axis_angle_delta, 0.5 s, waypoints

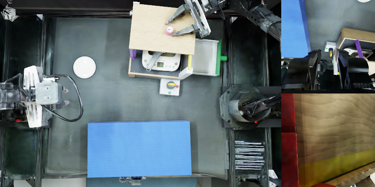R 272 -117 225, -39 89 -22, -92 -40 0, 39. L 28 216 295, 6 -50 -87, 99 12 0, 25. Camera -4 5 848, 8 -2 -100, 0 -100 2

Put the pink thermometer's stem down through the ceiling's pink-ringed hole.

right position: 0.1 -3.1 3.3; rotation: -0.77 0.38 -0.51 1.7; gripper: 4.0
left rotation: 0.45 0.66 0.60 0.1; gripper: 2.6
